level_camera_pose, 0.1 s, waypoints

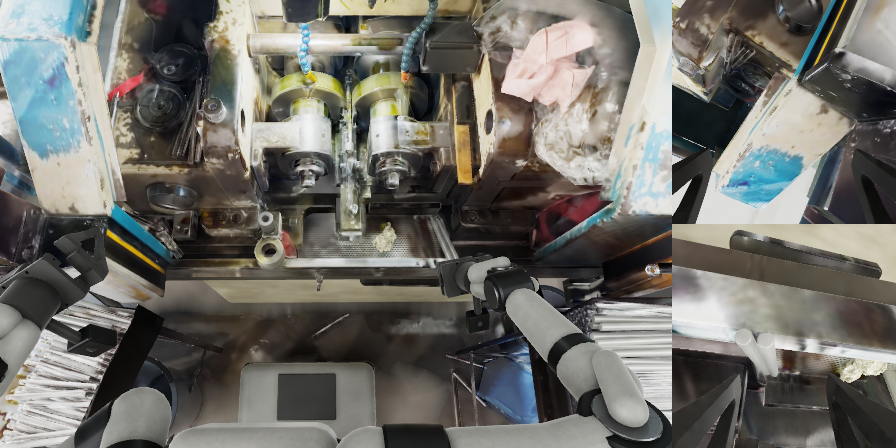R 251 972 237, -8 93 37, -98 0 -21, 55. L -352 609 172, -1 63 77, -84 41 -35, 89. Camera 1080, 0 94 33, 100 0 0
R563743309492593537402500479055 L412652293499563577416541465089

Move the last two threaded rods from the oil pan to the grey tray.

R566743309494593536402501481056
